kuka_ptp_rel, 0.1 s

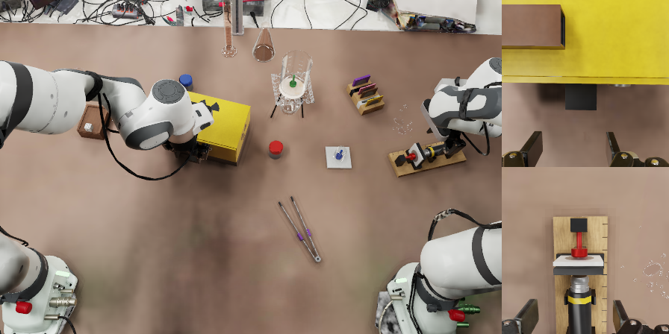R joints 5 -3 -16 -151 1 148 -119, 420 -612 126, 0 0 -100, 97 26 0, 73. L joints -28 11 -20 -135 13 147 -44, 353 142 117, 6 -1 -100, -24 -97 -1, 63. Camera -198 -30 1184, 44 -1 -90, 2 -100 2

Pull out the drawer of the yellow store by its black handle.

L: PTP_REL {A1 0.22, A2 0.14, A3 -0.24, A4 0.11, A5 0.17, A6 -0.02, A7 -0.13}
L: GRIP(62.8)
